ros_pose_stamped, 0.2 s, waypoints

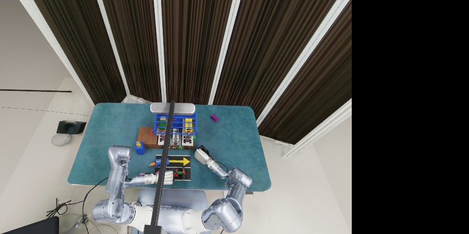R 471 -206 58, 67 -22 -71, 32 95 0, 30, tips -22 97 108, -39 122 132, -34 77 77, -48 82 64, -65 80 58. L 251 42 57, 26 1 -97, 1 -100 0, 52, tips -4 92 125, 11 132 148, 13 82 72, 32 78 72, 49 80 66. Camera -93 -35 1273, 56 3 -82, 5 -100 0
right_pose: {position: {x: 0.4715, y: -0.2057, z: 0.0578}, orientation: {x: 0.151, y: 0.913, z: -0.060, w: 0.375}}
right_gripper: {position: 0.0299}
right_thumb: {thumb_x: -0.0216, thumb_y: 0.0965, thumb_z: 0.1081}
right_index: {index_x: -0.0390, index_y: 0.1215, index_z: 0.1324}
right_middle: {middle_x: -0.0343, middle_y: 0.0775, middle_z: 0.0770}
right_ring: {ring_x: -0.0476, ring_y: 0.0816, ring_z: 0.0645}
right_little: {little_x: -0.0652, little_y: 0.0803, little_z: 0.0581}
left_pose: {position: {x: 0.2513, y: 0.0421, z: 0.0566}, orientation: {x: -0.992, y: -0.006, z: -0.130, w: 0.002}}
left_gripper: {position: 0.0515}
left_thumb: {thumb_x: -0.0042, thumb_y: 0.0918, thumb_z: 0.1245}
left_index: {index_x: 0.0115, index_y: 0.1322, index_z: 0.1484}
left_middle: {middle_x: 0.0131, middle_y: 0.0817, middle_z: 0.0715}
left_ring: {ring_x: 0.0324, ring_y: 0.0785, ring_z: 0.0722}
left_little: {little_x: 0.0493, little_y: 0.0801, little_z: 0.0656}

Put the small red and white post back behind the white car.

right_pose: {position: {x: 0.4765, y: -0.2064, z: 0.0499}, orientation: {x: 0.147, y: 0.913, z: -0.061, w: 0.376}}
right_gripper: {position: 0.0284}
right_index: {index_x: -0.0391, index_y: 0.1216, index_z: 0.1324}
left_gripper: {position: 0.0577}
left_thumb: {thumb_x: -0.0042, thumb_y: 0.0919, thumb_z: 0.1245}
left_index: {index_x: 0.0115, index_y: 0.1317, index_z: 0.1484}
